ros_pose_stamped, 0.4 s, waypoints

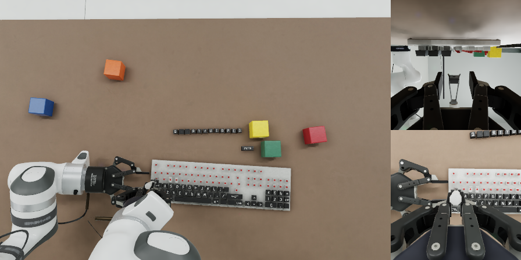R 384 129 148, 35 -2 -94, -6 -100 0, 15. L 396 158 60, -5 -98 -21, 100 -5 -1, 42. Camera 457 4 867, 11 0 -99, -1 -100 0
right_pose: {position: {x: 0.3843, y: 0.1294, z: 0.1480}, orientation: {x: 0.984, y: -0.029, z: 0.176, w: 0.006}}
right_gripper: {position: 0.0148}
left_pose: {position: {x: 0.3960, y: 0.1582, z: 0.0597}, orientation: {x: 0.563, y: 0.539, z: -0.457, w: 0.429}}
left_gripper: {position: 0.0418}

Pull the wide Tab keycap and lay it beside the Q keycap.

right_pose: {position: {x: 0.3844, y: 0.1300, z: 0.1482}, orientation: {x: 0.984, y: -0.026, z: 0.175, w: 0.006}}
right_gripper: {position: 0.0000}
left_pose: {position: {x: 0.3934, y: 0.1499, z: 0.0748}, orientation: {x: 0.548, y: 0.520, z: -0.480, w: 0.447}}
left_gripper: {position: 0.0423}
